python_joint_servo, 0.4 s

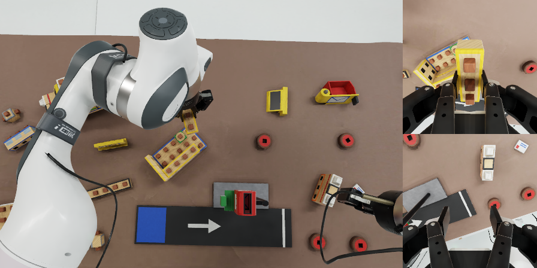R joints 13 -31 -4 -133 -2 102 35, 386 -344 290, 1 0 -100, -41 -91 0, 57. L joints -32 39 -2 -56 -8 90 -44, 606 30 198, -17 -7 -98, 25 -97 3, 32. Camera 450 10 878, 15 -2 -99, 0 -100 2
right.servo_j([0.230, -0.546, -0.072, -2.318, -0.034, 1.782, 0.619])
right.gripper.move(0.057)
left.servo_j([-0.551, 0.682, -0.028, -0.985, -0.131, 1.566, -0.764])
left.gripper.move(0.032)

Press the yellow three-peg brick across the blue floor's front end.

right.gripper.move(0.058)
left.servo_j([-0.595, 0.576, 0.004, -1.283, -0.226, 1.778, -1.120])
left.gripper.move(0.000)
